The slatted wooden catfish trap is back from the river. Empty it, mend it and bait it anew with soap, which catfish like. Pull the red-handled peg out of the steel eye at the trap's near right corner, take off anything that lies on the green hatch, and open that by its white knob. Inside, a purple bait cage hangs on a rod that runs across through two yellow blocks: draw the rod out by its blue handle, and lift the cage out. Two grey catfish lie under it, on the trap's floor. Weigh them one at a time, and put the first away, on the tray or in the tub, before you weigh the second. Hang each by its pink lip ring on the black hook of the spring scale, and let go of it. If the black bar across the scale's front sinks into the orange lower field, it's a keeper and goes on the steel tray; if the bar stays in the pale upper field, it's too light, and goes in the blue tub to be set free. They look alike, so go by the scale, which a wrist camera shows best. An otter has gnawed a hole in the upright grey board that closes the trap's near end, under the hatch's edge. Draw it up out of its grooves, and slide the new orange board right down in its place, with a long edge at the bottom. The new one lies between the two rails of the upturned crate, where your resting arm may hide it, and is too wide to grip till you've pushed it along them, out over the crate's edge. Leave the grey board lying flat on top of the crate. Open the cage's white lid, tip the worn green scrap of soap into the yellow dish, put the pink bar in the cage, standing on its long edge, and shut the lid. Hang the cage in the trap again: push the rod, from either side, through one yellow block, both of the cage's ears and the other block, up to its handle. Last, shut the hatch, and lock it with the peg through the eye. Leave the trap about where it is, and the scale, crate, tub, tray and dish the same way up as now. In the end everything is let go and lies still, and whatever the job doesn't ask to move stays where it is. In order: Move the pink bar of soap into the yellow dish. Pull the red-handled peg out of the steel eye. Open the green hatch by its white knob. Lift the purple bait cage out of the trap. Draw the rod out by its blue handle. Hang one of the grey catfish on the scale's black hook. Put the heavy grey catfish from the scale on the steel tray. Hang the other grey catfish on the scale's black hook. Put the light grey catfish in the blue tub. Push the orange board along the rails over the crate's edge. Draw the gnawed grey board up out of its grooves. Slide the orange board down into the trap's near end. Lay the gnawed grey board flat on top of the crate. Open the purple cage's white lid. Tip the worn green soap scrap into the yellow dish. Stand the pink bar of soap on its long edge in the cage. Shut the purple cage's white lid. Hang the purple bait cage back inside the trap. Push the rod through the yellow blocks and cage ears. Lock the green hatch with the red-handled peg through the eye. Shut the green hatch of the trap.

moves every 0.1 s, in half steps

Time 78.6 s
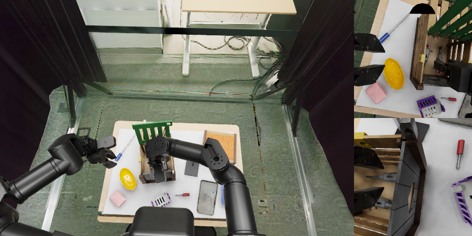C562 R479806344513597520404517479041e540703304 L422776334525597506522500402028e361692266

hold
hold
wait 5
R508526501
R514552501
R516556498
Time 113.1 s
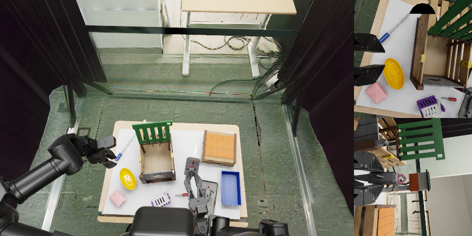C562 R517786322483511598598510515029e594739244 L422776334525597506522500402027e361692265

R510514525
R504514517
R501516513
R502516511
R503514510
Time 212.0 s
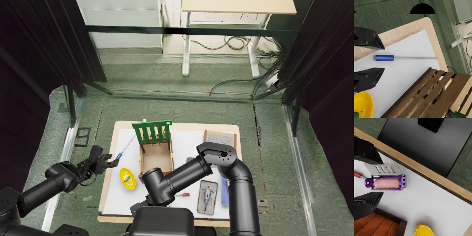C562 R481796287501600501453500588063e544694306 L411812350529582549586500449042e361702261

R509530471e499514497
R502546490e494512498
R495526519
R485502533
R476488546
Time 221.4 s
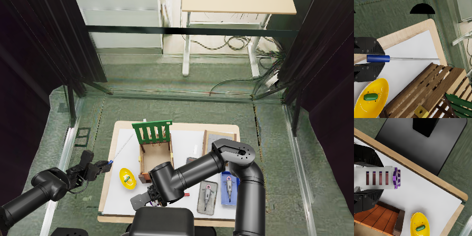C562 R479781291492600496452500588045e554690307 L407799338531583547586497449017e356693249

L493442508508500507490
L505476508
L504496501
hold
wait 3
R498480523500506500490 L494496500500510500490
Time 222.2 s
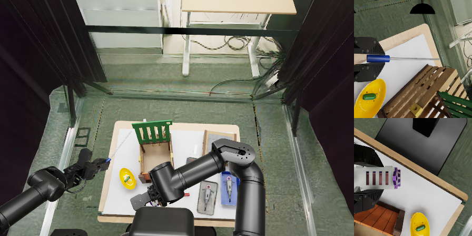C562 R479780291493600496452500588045e554689307 L407794339530582549585500447017e356690246

R493460545500512500490 L486496499500520500490
R490448558500514500490 L473496503500522500490
R495468535500508500490e499446502 L481496504502512501490
R495476541502510501490e499446502 L481496505502512501490
R499478558501514498490 L482496502500522500490
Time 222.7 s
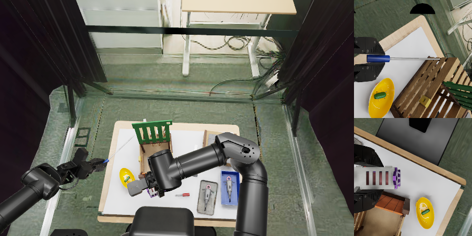C562 R477771303492600496461500592045e554680307 L404793338539582542574499433017e356690246

R494474564500516500490 L475496503502520501490
R494484566500514500490 L478494507503520499490
R492494570500514500490e487474499 L476496506500522500490
R493498572501514498490e483478500 L476496508500522500490
R493498572501514498490 L477494510503522499490
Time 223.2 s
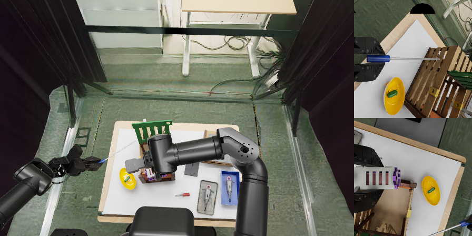C562 R475768320492600497473500596045e552674307 L399792338548582533558499419017e356691248

R491500574500514500490 L475494510502522501490
R493502572500516500490 L476496508502522501490
R498502544501510498490 L486496509502512501490
R497510542501508498490 L482496508500514500490
R492516555498510499490 L480494507501524498490
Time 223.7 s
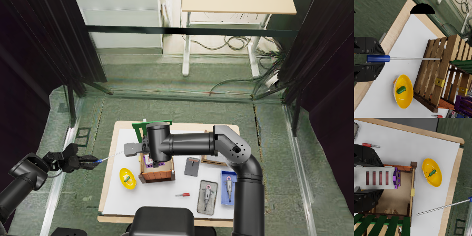C562 R472768335491600499483500599045e547674307 L395791339554581523541499409017e357694253

R496516554500512500490 L476494512502520501490
R499538536500508500490e484540502 L479496505502520501490
R496562526498506499490e484558502 L486494499503526499490
R496556509496506500490 L486498499500520500490
R498556499 L491500495500516500490
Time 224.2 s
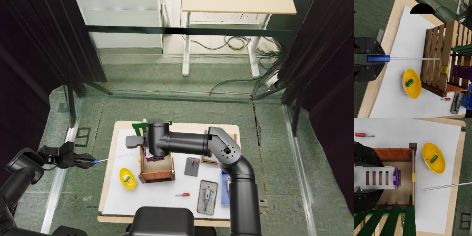C562 R471778344491600499490500599045e542683307 L391790338558581512522499402017e360698260

R500568500 L499498487502520501490
R505576493 L502500484502522501490
R503552493 L502500490500514500490
R501540496e500538496
R501538498e500540494
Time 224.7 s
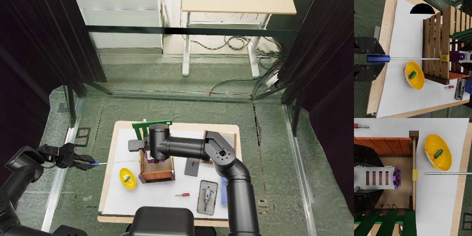C562 R472791345492600500490499599045e541691307 L391790335558581506510500401017e361699262

R500540489
R500530494
R501524496
R501522496
R503520497
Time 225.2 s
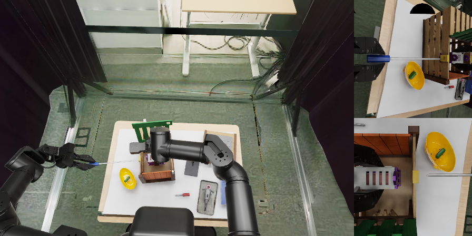C562 R472797344491600499490500600045e540696306 L391790335558581506510500400017e361699262

R501518498e500524494
R501518498e500526494
R499520491
R501512496
R501504498
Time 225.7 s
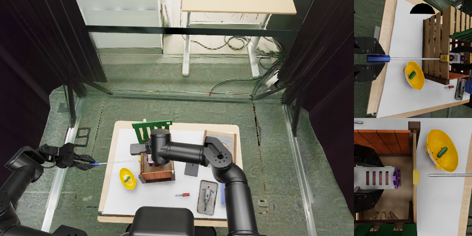C562 R472801344491600499490500600045e540700305 L391790335558581506510500400017e361699262

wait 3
L501500503
R503502499 L503500503
R503502497 L505500504501500498490
R503502497 L506500502
L510500502
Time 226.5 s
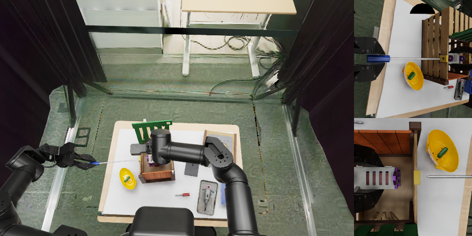C562 R472801344491600499490500599045e541700305 L392790336559581506510500400017e361700263

L513500501
L514500501
Re503514497 L512500502
Re503516497 L514500501
R498502495 L514500501
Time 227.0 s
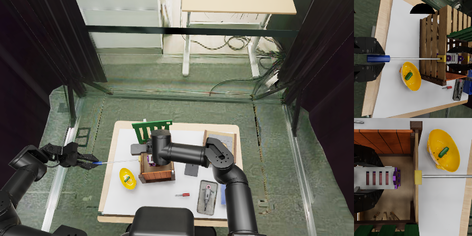C562 R472801344492600499490500599045e541702304 L396790336559580506510500400017e361699262

R498500499 L514498501
L514498501
L514500501
L514500501
L514500501
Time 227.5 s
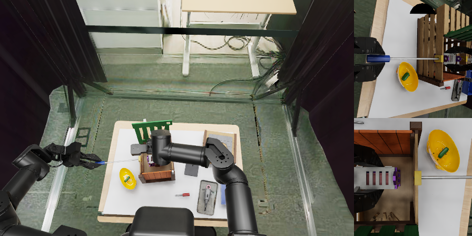C562 R472801344491600499490500599045e541702304 L399790337559580506510500400017e361699262

L514500501
L514500501
Re501512496 L516498502
Re501514496 L516498502
R500502494 L514498501
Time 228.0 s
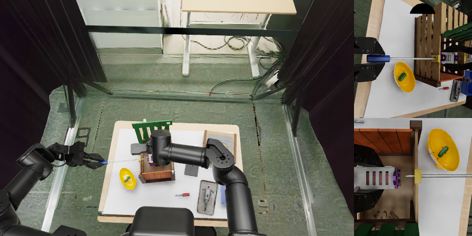C562 R472801344491600499490500599045e542704304 L403790337559580506510500400017e361699262

R500502496 L514500501
L514500501
L516498502
L516498502
L516498502
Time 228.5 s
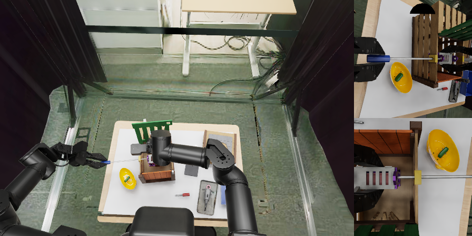C562 R472801344491600499490500599045e542704304 L407790337559581506510500400017e361699262

L516500502
L516498502
L512498502
L508498501
Re501510496 L506498502
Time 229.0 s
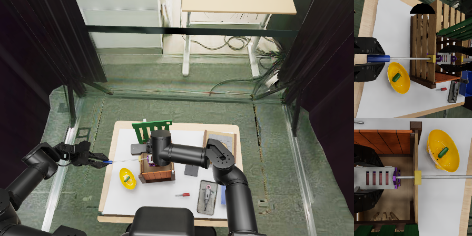C562 R472801344491600499490500599045e542704304 L409790338559581506510500400017e361699263

Re501510496 L504498501
hold
hold
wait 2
L531500503
L560500506
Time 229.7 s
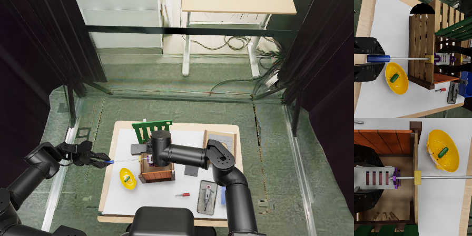C562 R472801344491600499490500599045e542705303 L411790338559581506510500401017e361699263

L552498505
L550496504
L562498507
L554496506
L532496502
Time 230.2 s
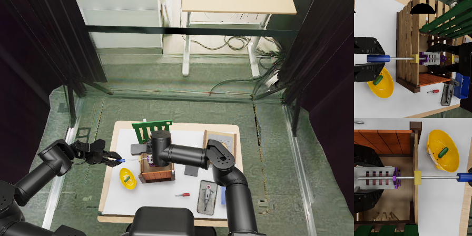C562 R472801344491600499490500599045e542705303 L426790339559581506510500400017e362700266

L525498503
L529498503
L529498503
L535498503
L543498506
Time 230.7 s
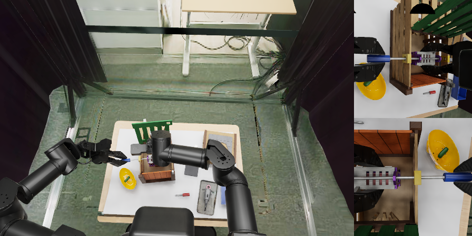C562 R472801344491600499490500599045e542705303 L433790340559581506510500400017e363701268

L539498504
L533498504
L529498503
L525498503
L521498502
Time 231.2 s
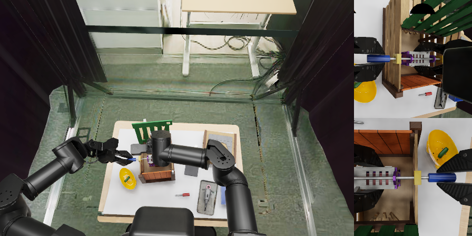C562 R472801344491600499490500599045e542705303 L440790341559581506510500401017e365702271

L516498502
L514496501
L514496501
L519496501
L521496502
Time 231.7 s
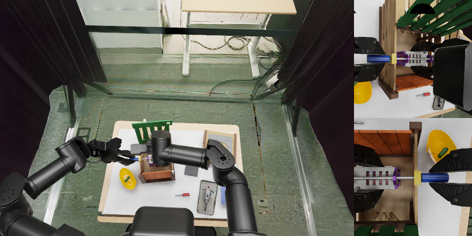C562 R472801344491600499490500599045e542705303 L443790341558581506510500401017e366702272

L514496501e503510499
L510496502e501510496
L508496501
L506496500
L506496500
